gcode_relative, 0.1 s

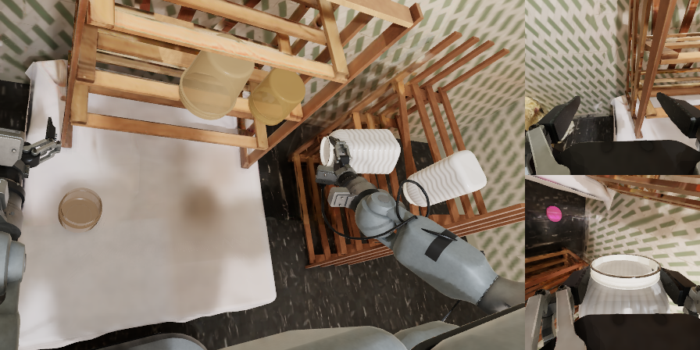R 496 -520 260, 80 -24 -54, 59 19 79, 85. L 537 223 305, 95 -11 -29, -12 -99 -1, 100. Camera 138 192 1028, 30 -51 -81, -19 -86 47

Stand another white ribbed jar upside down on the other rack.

T1 G91 G1 X3.1 Y-26.7 Z4.3 A-6.4 B2.8 C-1.2 S44.0
